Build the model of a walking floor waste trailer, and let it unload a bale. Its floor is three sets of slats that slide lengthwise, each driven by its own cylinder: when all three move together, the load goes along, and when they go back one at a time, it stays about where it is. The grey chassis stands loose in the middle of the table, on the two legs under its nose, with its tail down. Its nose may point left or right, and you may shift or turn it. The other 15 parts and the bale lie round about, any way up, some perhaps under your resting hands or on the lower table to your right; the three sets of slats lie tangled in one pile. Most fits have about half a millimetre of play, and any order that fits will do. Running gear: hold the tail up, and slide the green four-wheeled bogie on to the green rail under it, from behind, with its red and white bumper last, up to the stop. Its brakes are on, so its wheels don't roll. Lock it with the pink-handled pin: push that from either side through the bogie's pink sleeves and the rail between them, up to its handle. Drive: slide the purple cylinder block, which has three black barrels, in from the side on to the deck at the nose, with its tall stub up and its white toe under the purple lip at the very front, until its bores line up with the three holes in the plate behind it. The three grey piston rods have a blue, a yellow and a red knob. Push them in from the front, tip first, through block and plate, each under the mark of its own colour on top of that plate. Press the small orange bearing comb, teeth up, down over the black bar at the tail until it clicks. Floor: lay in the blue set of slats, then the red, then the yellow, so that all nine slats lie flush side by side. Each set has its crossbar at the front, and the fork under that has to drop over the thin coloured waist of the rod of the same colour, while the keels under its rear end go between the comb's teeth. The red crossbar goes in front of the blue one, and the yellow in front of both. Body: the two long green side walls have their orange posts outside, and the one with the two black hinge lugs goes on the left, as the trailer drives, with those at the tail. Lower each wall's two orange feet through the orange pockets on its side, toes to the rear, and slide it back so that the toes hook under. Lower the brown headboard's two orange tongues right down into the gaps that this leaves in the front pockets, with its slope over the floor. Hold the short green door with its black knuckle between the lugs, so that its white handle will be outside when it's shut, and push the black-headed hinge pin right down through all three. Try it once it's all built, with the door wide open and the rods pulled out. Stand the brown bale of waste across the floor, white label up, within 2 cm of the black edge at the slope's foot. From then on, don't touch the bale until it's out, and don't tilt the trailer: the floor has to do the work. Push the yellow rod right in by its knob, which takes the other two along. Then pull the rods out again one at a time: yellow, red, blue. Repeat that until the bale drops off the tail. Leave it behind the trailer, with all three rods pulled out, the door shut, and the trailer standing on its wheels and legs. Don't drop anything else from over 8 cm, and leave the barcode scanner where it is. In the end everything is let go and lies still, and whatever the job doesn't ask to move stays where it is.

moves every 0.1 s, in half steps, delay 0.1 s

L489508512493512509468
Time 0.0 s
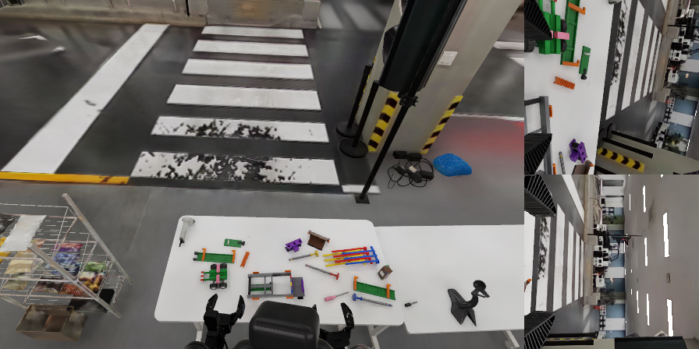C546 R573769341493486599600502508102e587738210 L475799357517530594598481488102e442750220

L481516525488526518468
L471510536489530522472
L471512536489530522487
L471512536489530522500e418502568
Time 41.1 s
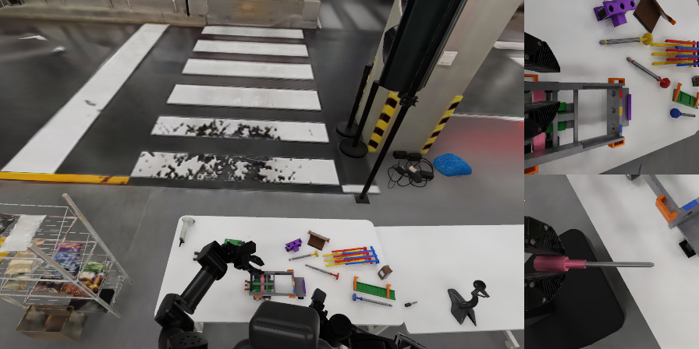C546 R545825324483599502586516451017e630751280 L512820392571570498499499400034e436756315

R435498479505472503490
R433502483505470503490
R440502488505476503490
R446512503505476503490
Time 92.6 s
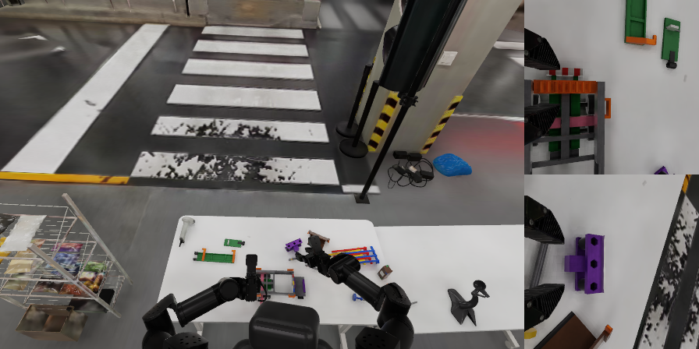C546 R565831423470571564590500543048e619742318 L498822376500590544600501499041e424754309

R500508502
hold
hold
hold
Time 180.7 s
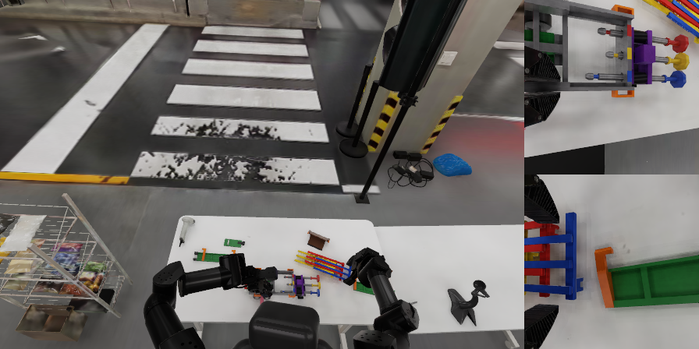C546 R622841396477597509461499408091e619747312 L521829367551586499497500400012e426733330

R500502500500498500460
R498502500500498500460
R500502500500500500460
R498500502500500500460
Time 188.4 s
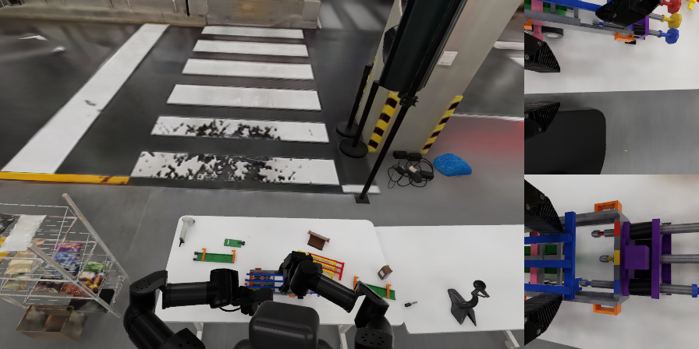C546 R533823378474597501497500400070e603751320 L515819342551586499497500400034e412728321

R499518496
R500514498
R502508498
R502504498
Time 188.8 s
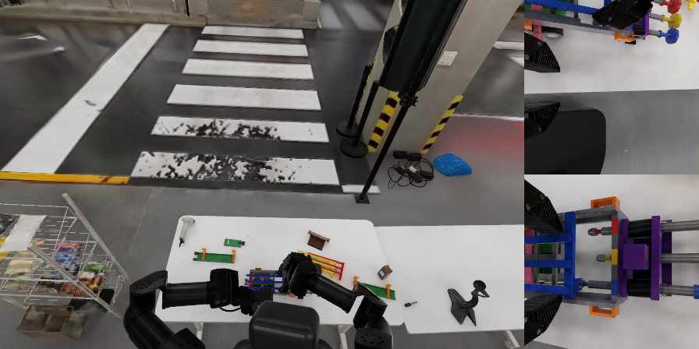C546 R533826378475597500497500400070e602752320 L515819342551586499497500400034e412728321

R502502498
hold
R502502498
hold
R502504498
R504504497
R504504499
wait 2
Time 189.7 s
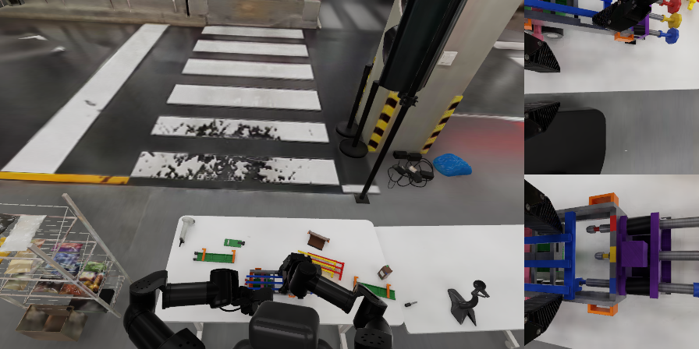C546 R533827377475597500498499400070e602752319 L515819342551586499497500400034e412728321

hold
R502498502502502498490
R503496504
hold
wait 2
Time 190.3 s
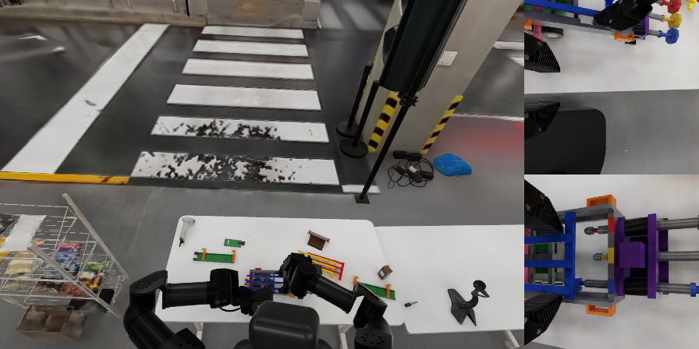C546 R534827378476597501497500400070e602752320 L515819342551586499497500400034e412728321

hold
R498502500
R498508500
R498512500
R500512498
R500500500
R500500500
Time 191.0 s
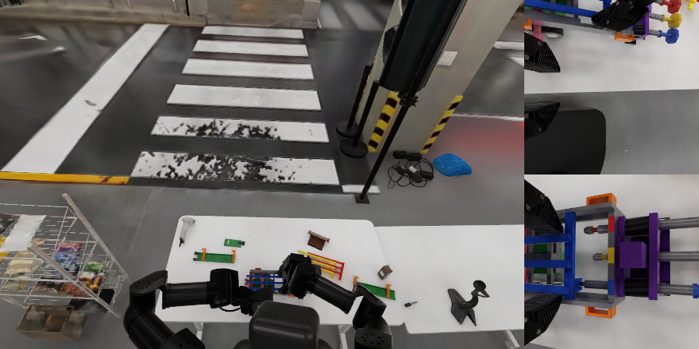C546 R534828378476597501497500400070e602753319 L515819342551586499497500400034e412728321

hold
hold
hold
R500506500
R500510500
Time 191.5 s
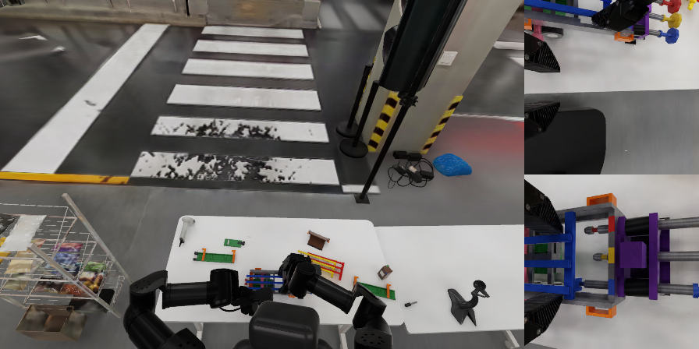C546 R533828378476597501497500400070e601753319 L515819342551586499497500400034e412728321

R500512500
R500510498
R500506498
hold
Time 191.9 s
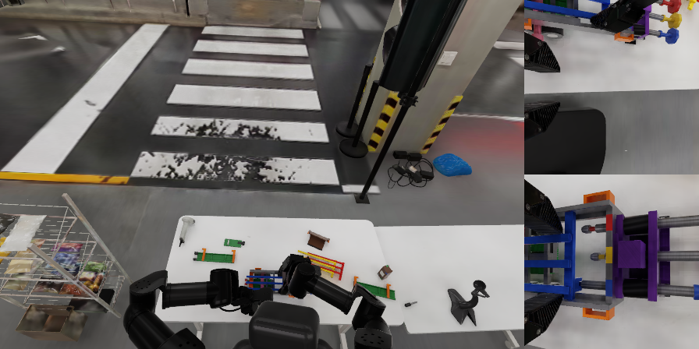C546 R533829378476597501497500400070e601753319 L515819342551586499497500400034e412728321

hold
R500500500
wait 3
R500500500500500500523
R500500500500500500523
R500500500500500500521
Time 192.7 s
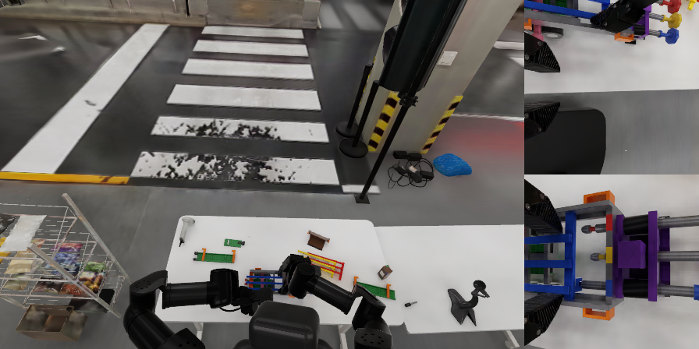C546 R533829378476597501497500400075e601753319 L515819342551586499497500400034e412728321

R500500498500500500511
R508472499
R516442498
R513454504
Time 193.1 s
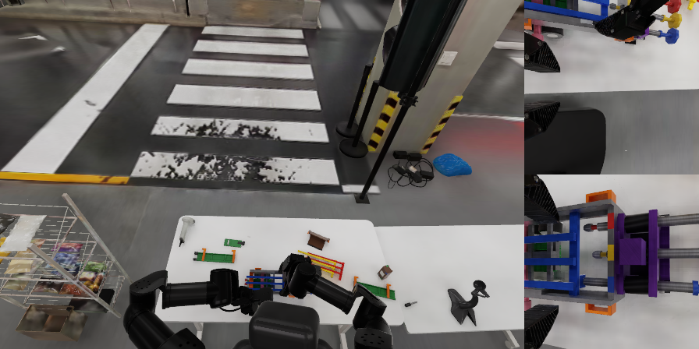C546 R534826377476597500497499400092e602752319 L515819342551586499497500400034e412728321

R505482505
hold
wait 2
R531494508500504500500
R557486517500508498500
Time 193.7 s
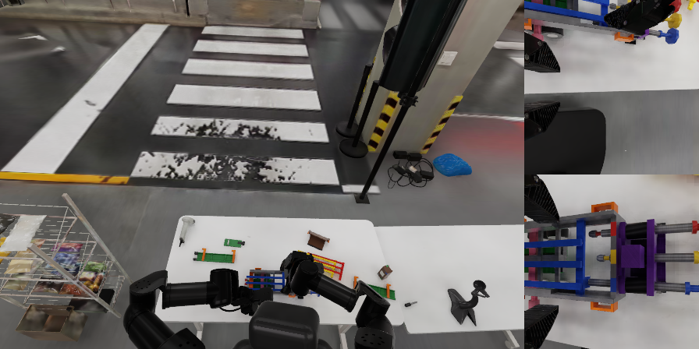C546 R536822378475597501497500400092e605750320 L515819342551586499497500400034e412728321

R570482525500510498500
R566484523500508500500
R570488525500508500500
R570492523500510498500
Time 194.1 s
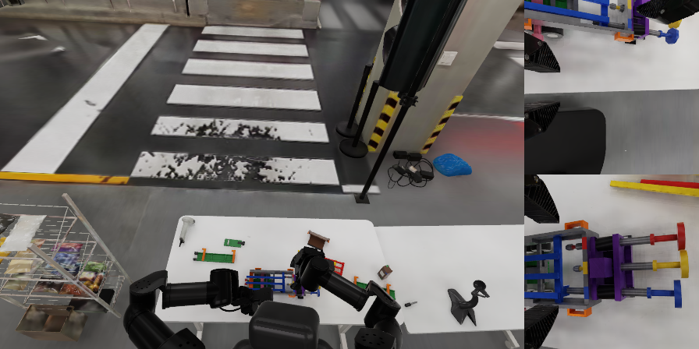C546 R549819382476597502491500400092e611748318 L515819342551586499497500400034e412728321

R571496521500510498500
R571500521500508500500e521500479
R572504523500510500500e519502479
R571506521500512498500
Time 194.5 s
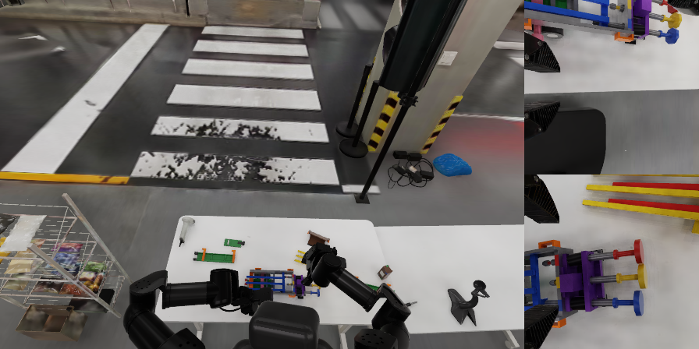C546 R562818386477597503485500401092e617746315 L515819342551586499497500400034e412728321

R574506522500510498500
R572506523500508500500
R574508522500510498500
R574508522500510498500e507502489
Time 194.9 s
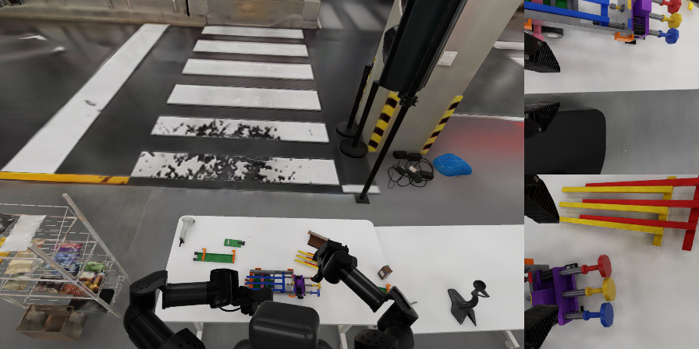C546 R576819391478597505479500402092e621744313 L515819342551586499497500400034e412728321

R572506523500510498500e505504489
R571508521500512500500
R571508521500510500500
R573510520500510498500
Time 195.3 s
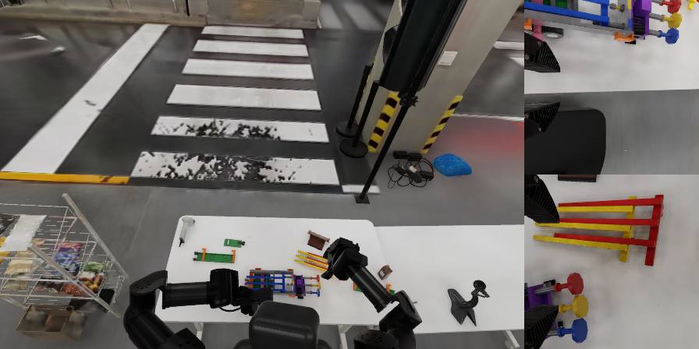C546 R590821395479598506473500404092e622744312 L515819342551586499497500400034e412728321

R572514523500510498500
R570516523500510500500
R565518521500510500500e489504508
R542510514500506500500e487508506
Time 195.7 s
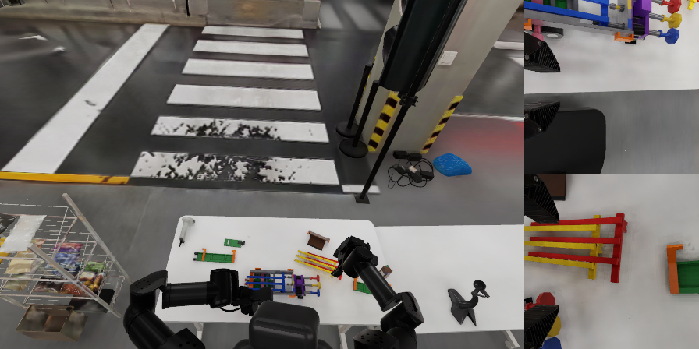C546 R604824399480598507467500405092e623742313 L515819342551586499497500400034e412728321

R527514508500504500500
R529516508500504500500
R530514510
R524510511500504500500
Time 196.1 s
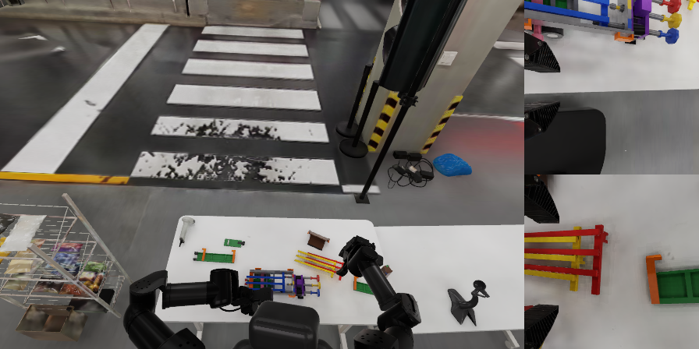C546 R611826401481598507465500406092e621743314 L515819342551586499497500400034e412728321

R517508510
R513506506
R513506504500502500500
R511508505
